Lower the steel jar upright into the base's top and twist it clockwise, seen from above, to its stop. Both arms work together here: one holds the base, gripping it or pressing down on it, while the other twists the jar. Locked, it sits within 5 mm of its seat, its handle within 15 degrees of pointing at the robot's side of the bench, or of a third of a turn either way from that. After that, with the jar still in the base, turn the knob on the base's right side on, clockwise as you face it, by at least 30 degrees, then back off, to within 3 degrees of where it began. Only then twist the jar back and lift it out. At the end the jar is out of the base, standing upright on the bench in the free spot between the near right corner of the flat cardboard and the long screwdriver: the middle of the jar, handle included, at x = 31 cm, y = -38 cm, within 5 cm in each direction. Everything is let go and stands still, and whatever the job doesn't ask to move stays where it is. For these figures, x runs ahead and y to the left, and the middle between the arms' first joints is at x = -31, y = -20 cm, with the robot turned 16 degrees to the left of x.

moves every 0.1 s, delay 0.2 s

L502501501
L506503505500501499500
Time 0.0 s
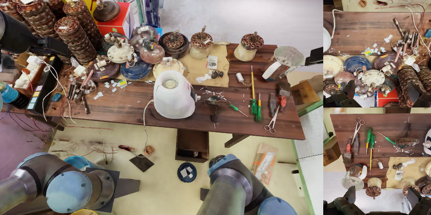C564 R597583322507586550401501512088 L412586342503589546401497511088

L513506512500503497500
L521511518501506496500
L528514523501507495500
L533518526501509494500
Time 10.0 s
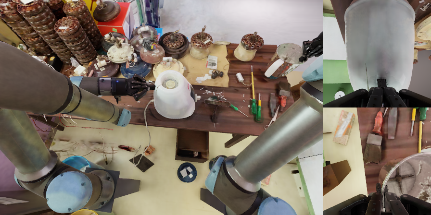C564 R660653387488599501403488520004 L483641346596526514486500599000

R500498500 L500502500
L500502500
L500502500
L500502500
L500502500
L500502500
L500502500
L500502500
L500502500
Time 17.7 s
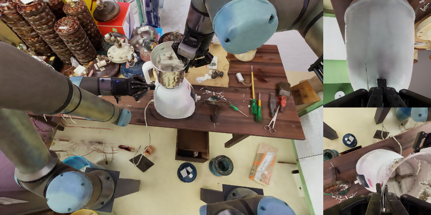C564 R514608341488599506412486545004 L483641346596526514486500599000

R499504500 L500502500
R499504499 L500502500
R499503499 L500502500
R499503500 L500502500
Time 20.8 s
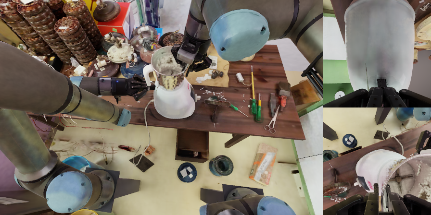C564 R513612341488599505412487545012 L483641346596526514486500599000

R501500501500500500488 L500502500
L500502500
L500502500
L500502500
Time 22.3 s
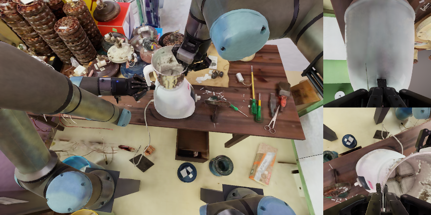C564 R513612341488599506414487549005 L483641346596526514486500599000

R496500494500510500496 L500502500
R496500494500510500496 L500502500
R496500495500510500496 L500502500
R496500494500510500496 L500502500
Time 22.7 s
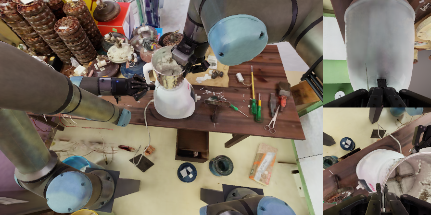C564 R512612339489599507421487560005 L483641346596526514486500599000

R496500495500510500496 L500502500
R496500494500510500496 L500502500
R495500495501510500496 L500502500
R495501495500510500496 L500502500
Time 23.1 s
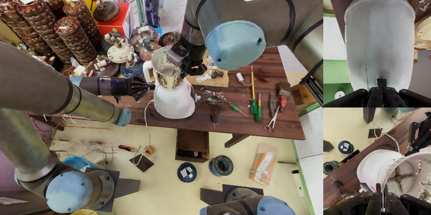C564 R511612338490599508429487570005 L483641346596526514486500599000

R495501495500510500496 L500502500
R495501495500511500496 L500502500
R495501495500511500496 L500502500
R495501496500510500496 L500502500
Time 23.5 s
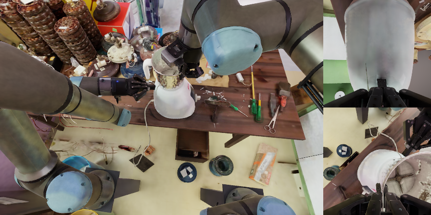C564 R509612336491599510439487578005 L483641346596526514486500599000

R495501496500510500496 L500502500
R495501496500510499496 L500502500
R495501495500510499496 L500502500
R495500496499510500496 L500502500
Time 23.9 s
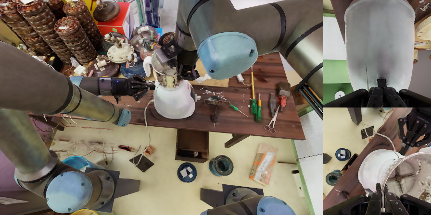C564 R508612335493599512450486586005 L483641346596526514486500599000

R494500496499510500496 L500502500
R494500497499510500496 L500502500
R494500497500510500496 L500502500
R495500498500510500496 L500502500
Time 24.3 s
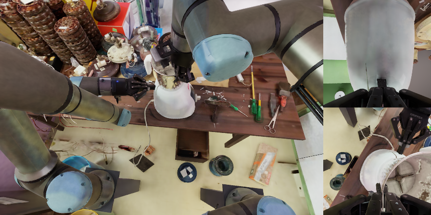C564 R506612334495599512462487592005 L483641346596526514486500599000

R494500497500510500496 L500502500
R494500498500510500496 L500502500
R494500498500511500496 L500502500
R494500498500510500496 L500502500
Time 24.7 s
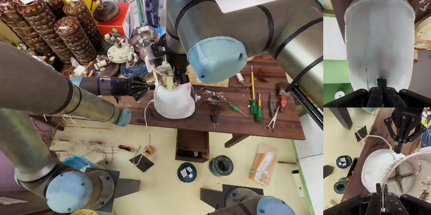C564 R504612333496599512474487596005 L483641346596526514486500599000

R494500498500510500496 L500502500
R495500499500508500496 L500502500
R496500499500506500496 L500502500
R497500499500504500496 L500502500
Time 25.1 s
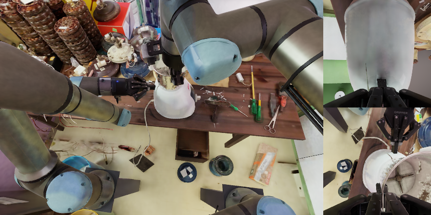C564 R502612333498599513487487598005 L483641346596526514486500599000

R497500499500504500496 L500502500
R498499499 L500502500
L500502500
R500499499500499500531 L500502500
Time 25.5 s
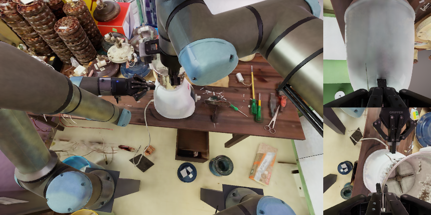C564 R501612333498599513492487599005 L483641346596526514486500599000

R500499499500499500531 L500502500
R500498499500500500531 L500502500
R499498499500500500518 L500502500
R500493500500500500505 L500502500
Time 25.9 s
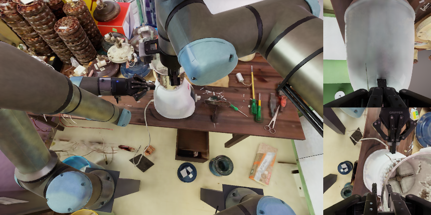C564 R501612333498599513491487599031 L483641346596526514486500599000

R500488500 L500502500
R500484500 L500502500
R500485500 L500502500
R500485500 L500502500
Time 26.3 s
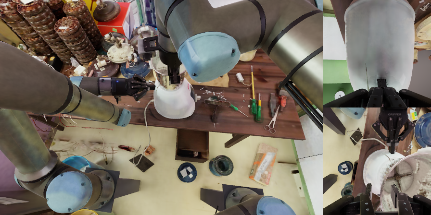C564 R501608333498599513491487599036 L483641346596526514486500599000

R500485499 L500502500
R501484499 L500502500
R501484499 L500502500
R500490500 L500502500
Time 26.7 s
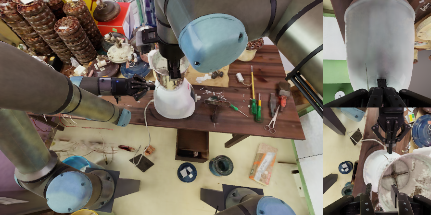C564 R501602333498599513492487599036 L483641346596526514486500599000

R500496500 L500502500
L500502500
L500502500
L500502500
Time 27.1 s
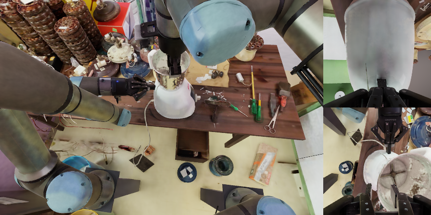C564 R501600333498599513491487599035 L483641346596526514486500599000

L500502500
L500502500
L500502500
L500502500
L500502500
L500502500
L500502500
L500502500
R509499503 L500502500
R531496508500501502500 L500502500
R558491512500502504500 L500502500
R577487512501503506500 L500502500
R580487509501503506500 L500502500
R570489504502502506500 L500502500
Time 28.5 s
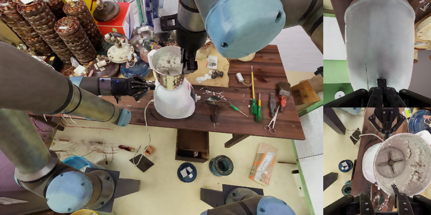C564 R519597336495599513494487599036 L483641346596526514486500599000

R547492500502501504500 L500502500
R522496499 L500502500
R505498500 L500502500
L500502500
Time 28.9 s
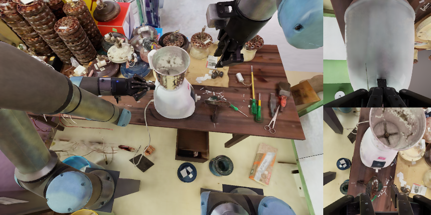C564 R538594337490598515496485599036 L483641346596526514486500599000

L500502500
L500502500
L500502500
L500502500
L500502500
L500502500
L500502500
L500502500
L500502500
L500502500
L500502500
R500506503 L500502500
R500521510 L500502500
R501544519500501501500 L500502500
R501565525500501502500 L500502500
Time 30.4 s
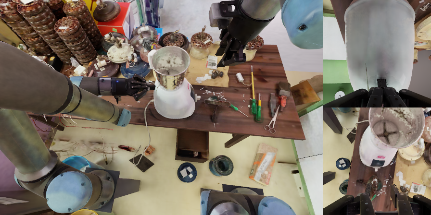C564 R538596339489598515496484599035 L483641346596526514486500599000

R502580526500502503500 L500502500
R502590521500502503500 L500502500
R502594513500502503500 L500502500
R501592504 L500502500
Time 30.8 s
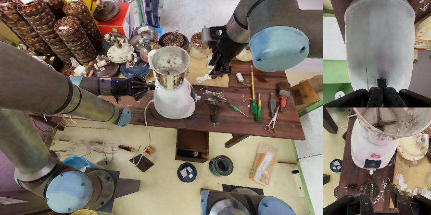C564 R538623348487598516499484599035 L483641346596526514486500599000

R500584497501501502500 L500502500
R499572491500501502500 L500502500
R499554489500501503500 L500502500
R500533492 L500502500
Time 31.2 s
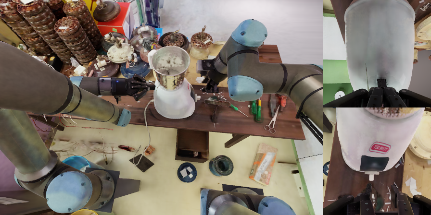C564 R538654348484597517500483598035 L483641346596526514486500599000

R501515496 L500502500
R501505499 L500502500
R501502499 L500502500
L500502500
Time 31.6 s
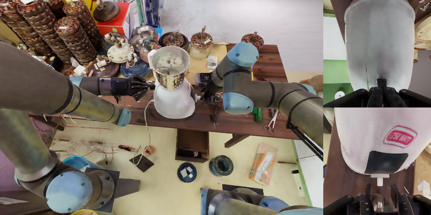C564 R538662346483597517501483599035 L483641346596526514486500599000

L500502500
L500502500
L500502500
L500502500
L500502500
L500502500
L500502500
L500502500
L500502500
L500502500
R499503501500500500495 L500502500
R498507501500500500495 L500502500
R498509501500500500495 L500502500
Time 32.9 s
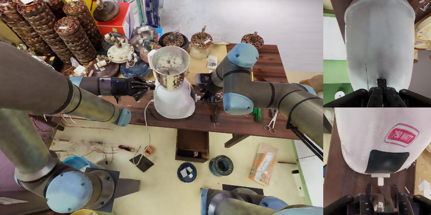C564 R538663346483597517501483599035 L483641346596526514486500599000

R497509501 L500502500
R498507502 L500502500
R497507501 L500502500
R498506501 L500502500
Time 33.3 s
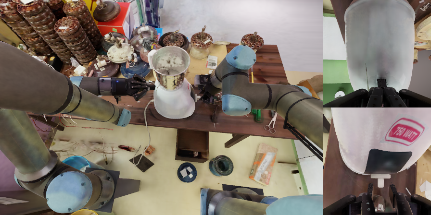C564 R537666347483597517501483599030 L483641346596526514486500599000

R498505500 L500502500
R499504501 L500502500
R498504500 L500502500
R498504500 L500502500
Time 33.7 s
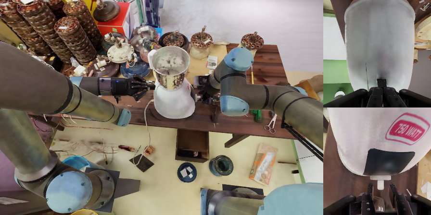C564 R537668347483597517501483599030 L483641346596526514486500599000

R498504500 L500502500
R499504501 L500502500
R498504501 L500502500
R498503500 L500502500
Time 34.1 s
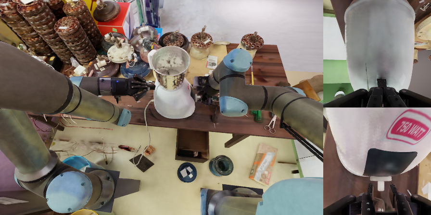C564 R537669347483597517501483599030 L483641346596526514486500599000

R498502500 L500502500
R499502500500500500486 L500502500
R499503500500500500486 L500502500
R499503500500500500487 L500502500
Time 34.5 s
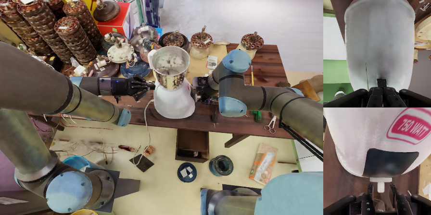C564 R537670347483597517501483599030 L483641346596526514486500599000

R499503500 L500502500
R498503500 L500502500
R498503500 L500502500
R498503500 L500502500
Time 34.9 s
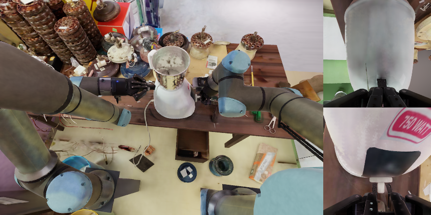C564 R537671348483597517501483599017 L483641346596526514486500599000

R499502500 L500502500
R499501500498500500500 L500502500
R499500499496500500500 L500502500
R499500500493501500500 L500502500
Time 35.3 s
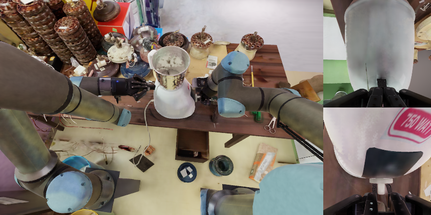C564 R536672347483597517501483599017 L483641346596526514486500599000

R499500500491501500500 L500502500
R499500500488501500500 L500502500
R499500499486501500500 L500502500
R500500499485501501500 L500502500
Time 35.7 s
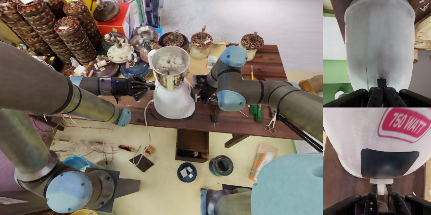C564 R536672347483598506502494600017 L483641346596526514486500599000

R500500499485501501500 L500502500
R500499500485501501500 L500502500
R500500499484502500500 L500502500
R500500499484502500500 L500502500
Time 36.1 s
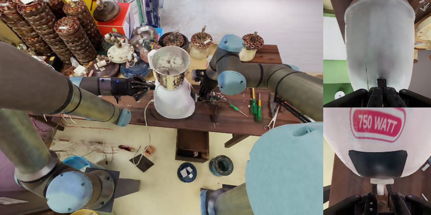C564 R536672347482597487504514599017 L483641346596526514486500599000

R499500499484501500500 L500502500
R499499499485501501500 L500502500
R499499499485501501500 L500502500
R499500499485501501500 L500502500
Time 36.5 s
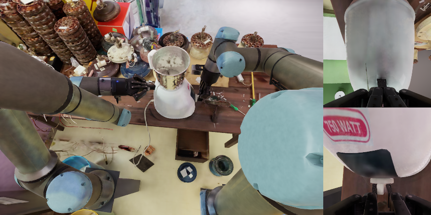C564 R536672346481593468505534594017 L483641346596526514486500599000

R499500500484501500500 L500502500
R500500500486501500500 L500502500
R500500500488501500500 L500502500
R500500499492501501500 L500502500
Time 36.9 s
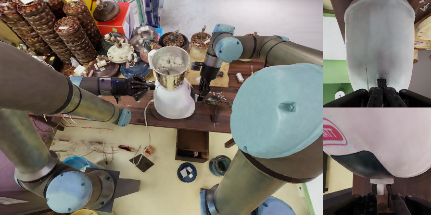C564 R536672346480585451507551586017 L483641346596526514486500599000

R499500500494501500500 L500502500
R499500500497501500500 L500502500
L500502500
L500502500
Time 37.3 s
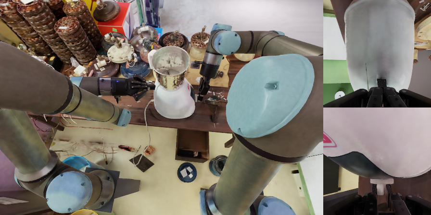C564 R536672346480580444507559581017 L483641346596526514486500599000

L500502500
L500502500
L500502500
L500502500
L500502500
L500502500
L500502500
L500502500
L500502500
L500502500
R501500500502500500500 L500502500
R501500501504499500500 L500502500
R500500501507499500500 L500502500
R500499500509499500500 L500502500
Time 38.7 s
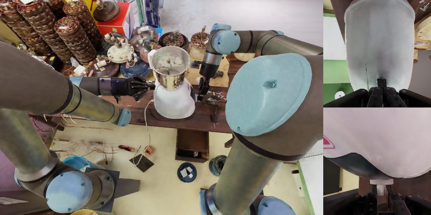C564 R536672346480581445507557582017 L483641346596526514486500599000

R500500500513499500500 L500502500
R501500500515499500500 L500502500
R501500501516499499500 L500502500
R501499501516499499500 L500502500
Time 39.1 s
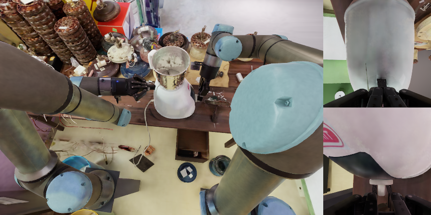C564 R536672346480588458506544590017 L483641346596526514486500599000

R501499501517498499500 L500502500
R500499500517498500500 L500502500
R501500500517499499500 L500502500
R500500501516499500500 L500502500
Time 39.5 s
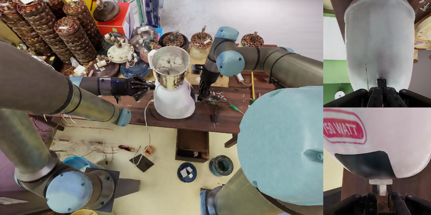C564 R536672347482596477505524597017 L483641346596526514486500599000

R501500501516499499500 L500502500
R501499501516498500500 L500502500
R501499501517499499500 L500502500
R501499501517499500500 L500502500
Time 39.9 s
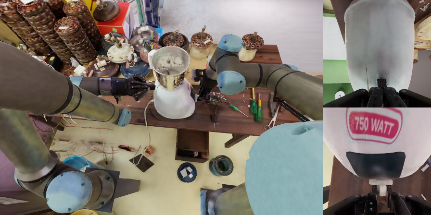C564 R536672347483598497503504600017 L483641346596526514486500599000

R501499501517499499500 L500502500
R501499501517499500500 L500502500
R501499501517499499500 L500502500
R501499501516499499500 L500502500
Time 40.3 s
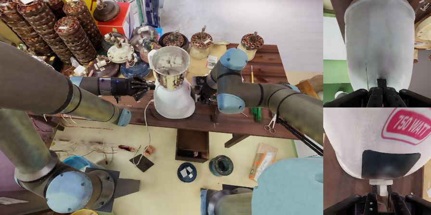C564 R536672348483597518501482598017 L483641346596526514486500599000

R501499501514499499500 L500502500
R501499501512499500500 L500502500
R501499500509499500500 L500502500
R501499500506499500500 L500502500
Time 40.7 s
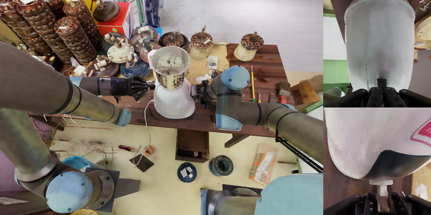C564 R536672348483592536500464593017 L483641346596526514486500599000

R501499500503500500500 L500502500
L500502500
R501499500499500500518 L500502500
R501498499496500500518 L500502500
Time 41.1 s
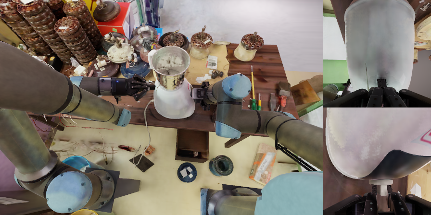C564 R536672348483590540500459591017 L483641346596526514486500599000

R502494498494501500518 L500502500
R503490498492501500505 L500502500
R503487498492501500500 L500502500
R503487498492500500500 L500502500
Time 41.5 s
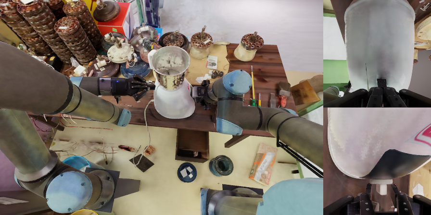C564 R536670347483592534500465594035 L483641346596526514486500599000

R503487498492501500500 L500502500
R503487498492501500500 L500502500
R503487498492501500500 L500502500
R503487497492501500500 L500502500
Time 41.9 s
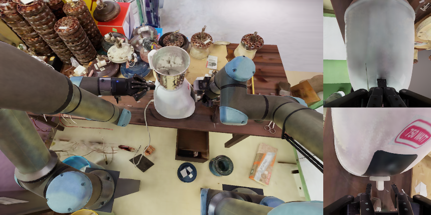C564 R537665347483595524501476597035 L483641346596526514486500599000

R503491498494501500500 L500502500
R502496499 L500502500
L500502500
L500502500
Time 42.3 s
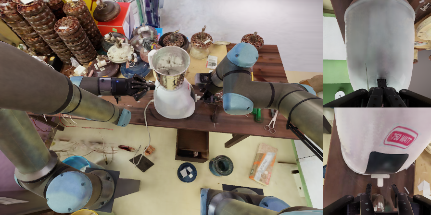C564 R538662346483597517502483599035 L483641346596526514486500599000

L500502500
L500502500
L500502500
L500502500
L500502500
L500502500
L500502500
L500502500
L500502500
R501496501500499500500 L500502500
R503485505500498499500 L500502500
R505467509500497498500 L500502500
R508449510501495497500 L500502500
R509434508501494496500 L500502500
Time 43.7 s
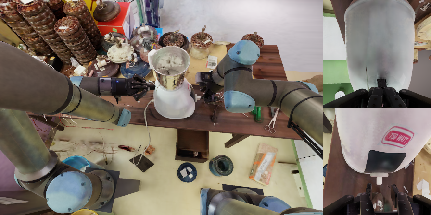C564 R539658347484597516500483599035 L483641346596526514486500599000

R511424503500493496500 L500502500
R511416497499493496500 L500502500
R510414488499492496500 L500502500
R508415481500492496500 L500502500
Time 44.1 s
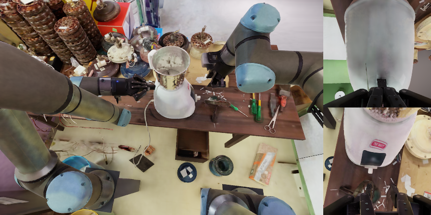C564 R543632349487598515491484598035 L483641346596526514486500599000

R506422476500493496500 L500502500
R505433474500494497500 L500502500
R504448477500495497500 L500502500
R502467484500497498500 L500502500
